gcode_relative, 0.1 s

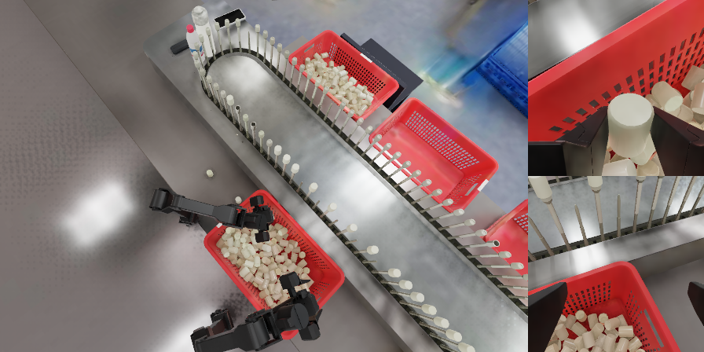R 355 -235 410, 78 0 -63, 0 -100 -1, 86. L 342 76 168, 67 -7 -74, -21 -97 -9, 23. Camera 241 -93 1342, 12 29 -95, 93 -36 1

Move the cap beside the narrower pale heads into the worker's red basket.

T2 G91 G1 X-3.3 Y-8.7 Z-17.5 A-1.5 B0.5 C-0.7 S0.0
